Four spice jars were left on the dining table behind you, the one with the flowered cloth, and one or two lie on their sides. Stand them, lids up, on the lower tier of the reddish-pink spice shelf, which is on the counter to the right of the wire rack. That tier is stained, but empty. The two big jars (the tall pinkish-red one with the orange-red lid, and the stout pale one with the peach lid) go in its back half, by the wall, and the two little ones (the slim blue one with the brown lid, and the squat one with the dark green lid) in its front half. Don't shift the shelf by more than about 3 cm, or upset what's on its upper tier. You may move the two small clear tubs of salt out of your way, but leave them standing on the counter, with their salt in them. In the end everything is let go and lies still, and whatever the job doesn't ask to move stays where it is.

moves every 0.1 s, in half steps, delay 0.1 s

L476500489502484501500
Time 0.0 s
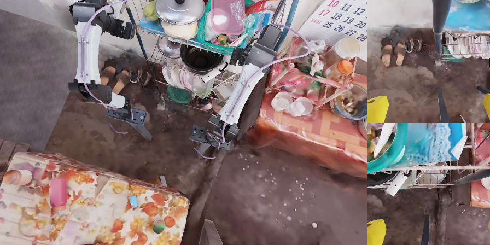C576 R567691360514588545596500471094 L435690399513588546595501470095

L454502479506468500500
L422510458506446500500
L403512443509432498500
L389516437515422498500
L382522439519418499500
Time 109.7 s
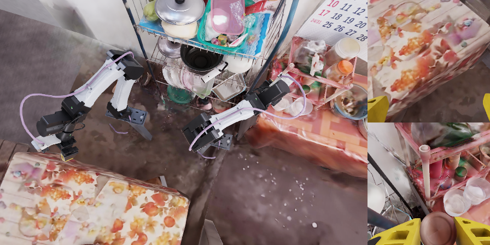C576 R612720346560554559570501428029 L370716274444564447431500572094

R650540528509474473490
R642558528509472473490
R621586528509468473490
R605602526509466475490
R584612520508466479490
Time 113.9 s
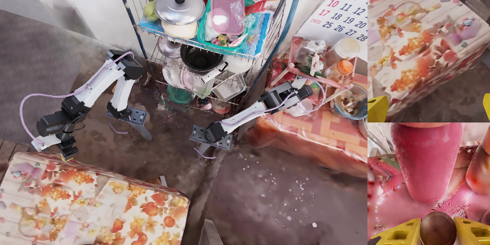C576 R659781378534553578591500460029 L370716274444564447431500572094

R500522494485506510490
R499520496485506510490
R501516498487506509490
R501516498488506507490
R502518499490504506490
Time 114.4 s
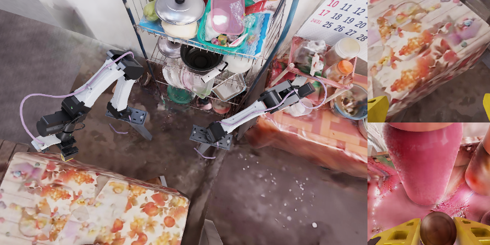C576 R660780380534557575591500459029 L370716274444564447431500572094

R504518499493504502490
R503520497493504502490
R500520494493504504490
R500516494493504502490
R500512494495504503490
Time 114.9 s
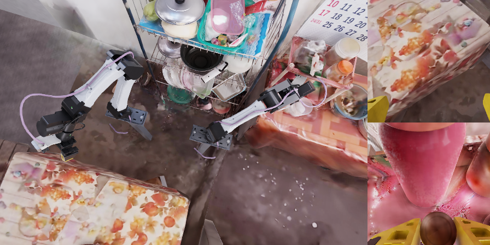C576 R660781381534557574591499459029 L370716274444564447431500572094

R500512492495504503490
R500512492495504503490
R500512494495504503490
R498510493495502503490
R497508495
R499504498
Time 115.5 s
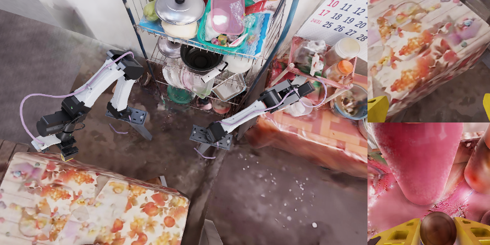C576 R660783380535559573590499457029 L370716274444564447431500572094

R498502499
hold
hold
R500500500500500500526
R500500500500500500526
R500500500500500500523
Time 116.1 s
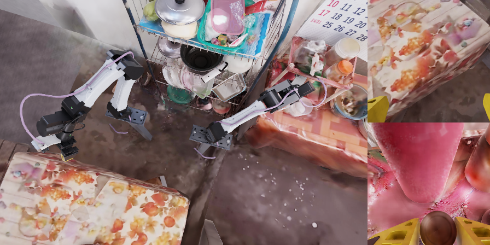C576 R660783380535560572590499457053 L370716274444564447431500572094

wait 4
R504476499503500497500
R509454496506500491500
R504452486507498489500
R496450476509496490500
R485444465509496488500
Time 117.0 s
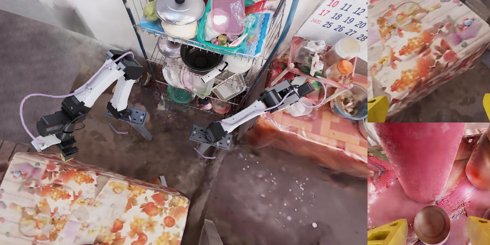C576 R658784379534561572591500458054 L370716274444564447431500572094

R487430457510496486500
R488414445512500485500
R491404442512502485500
R493396428510514484500
R497392420509524484500
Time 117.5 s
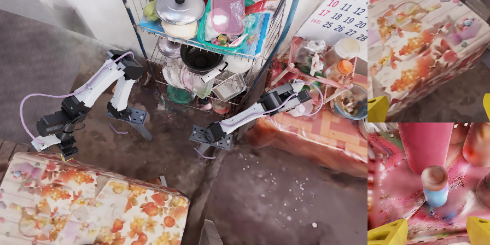C576 R653779366536560571589500455054 L370716274444564447431500572094

R495386418512534480500
R500382417516542477500
R483396423523536475500
R468412427526528474500
R460448440521520483500
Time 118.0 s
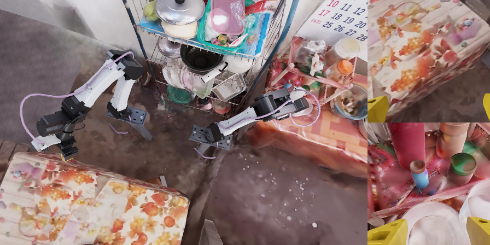C576 R646768352551555566580498440054 L370716274444564447431500572094

R461472452515514492500
R482468474513508491500
R497460489511504490500
R509450498510502486500
R510452501509502488500
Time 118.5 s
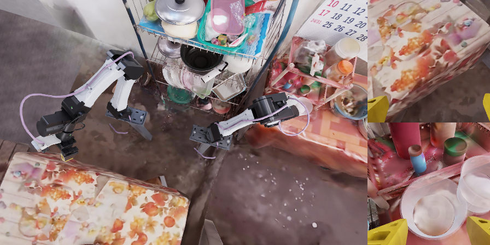C576 R639770344555553564575501434054 L370716274444564447431500572094

R508454500507502488500
R506458500507502489500
R504464499506500491500
R502480499505500495500
R499496498
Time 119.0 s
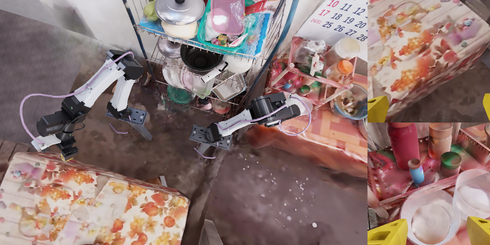C576 R641764344559548565575499434054 L370716274444564447431500572094

R496504499
R496504501
R498504501
R498504501
hold
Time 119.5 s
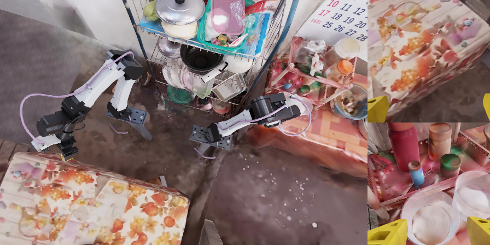C576 R640763344559547566575500434054 L370716274444564447431500572094

hold
hold
hold
hold
hold
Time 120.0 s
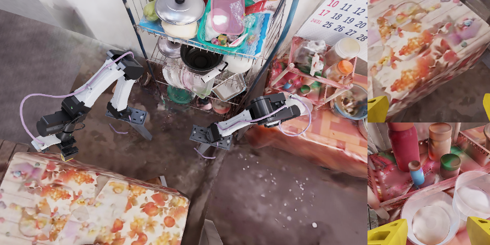C576 R640763344559547566575500434054 L370716274444564447431500572094

hold
hold
hold
hold
hold
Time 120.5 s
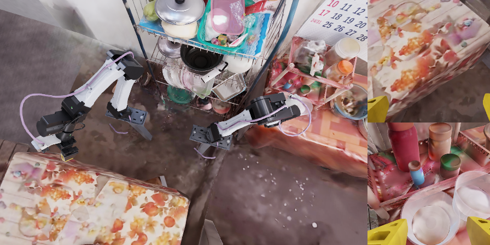C576 R640763344559547566575500434054 L370716274444564447431500572094

done
